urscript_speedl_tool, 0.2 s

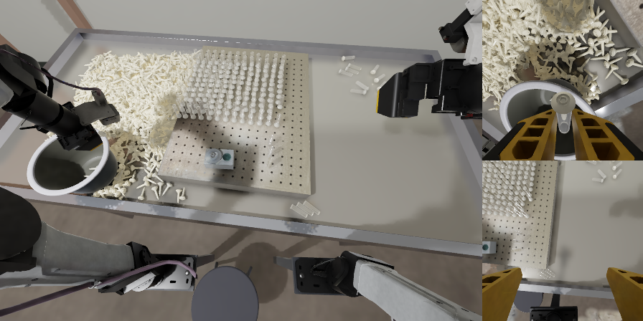R 285 241 216, 2 86 50, 100 0 -3, 94. L -397 422 267, -8 98 18, 64 18 -75, 14. Camera 608, -1 90 43, 100 1 0

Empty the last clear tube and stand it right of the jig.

speedl(in_tool([0.000, 0.000, 0.000, 0.00, 0.00, 0.00]), a=5) # right
rq_move(0) # right
speedl(in_tool([-0.137, -0.050, -0.017, 0.18, -0.53, -0.15]), a=5) # left
rq_move(231) # left
